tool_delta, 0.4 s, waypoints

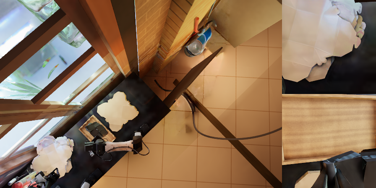R -348 1162 -287, -34 94 -5, -70 -22 68, 9. L -678 1089 -517, -28 90 33, 74 -2 67, 98. Camera 1382, 0 100 8, 100 0 0

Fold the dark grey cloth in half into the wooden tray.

R521484557498494504491 L500500500500500500501
